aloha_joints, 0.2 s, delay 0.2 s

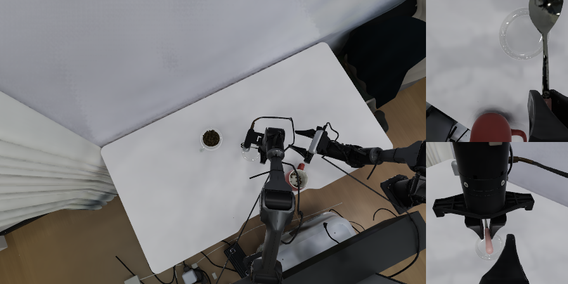R joints 37 110 -38 1 -43 -2, 354 -28 241, 71 57 -42, 63 -78 1, 55. L joints -30 134 -99 3 59 -79, 385 75 145, 0 1 -100, 71 -70 -1, 9. Camera 244 365 1425, 20 -9 -98, -46 -89 -1
[-0.530, 2.337, -1.723, 0.045, 1.025, -1.375, 0.09, 0.646, 1.926, -0.666, 0.012, -0.746, -0.026, 0.55]

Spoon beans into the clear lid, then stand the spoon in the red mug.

[-0.484, 2.300, -1.747, 0.045, 1.096, -1.318, 0.00, 0.759, 2.211, -0.706, 0.003, -1.083, -0.018, 0.45]
